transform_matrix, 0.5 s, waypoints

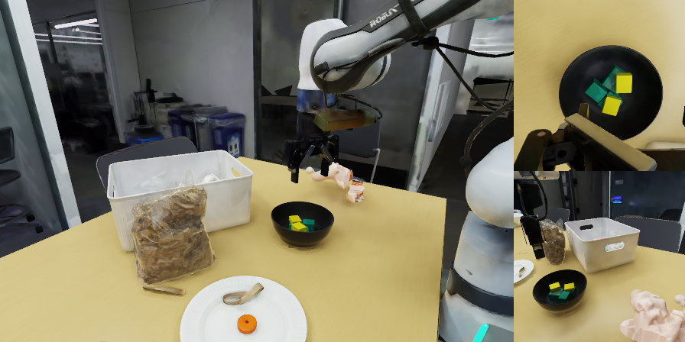R 363 -49 191, 0 0 -100, 56 83 0, 88. Camera 180 581 451, 43 -83 -35, -89 -46 0
matrix: -0.831 0.556 0.000 0.363 0.556 0.831 -0.002 -0.049 -0.001 -0.002 -1.000 0.191; gripper: 0.088

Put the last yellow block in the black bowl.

matrix: -0.837 0.548 0.001 0.362 0.548 0.837 -0.002 -0.050 -0.001 -0.001 -1.000 0.191
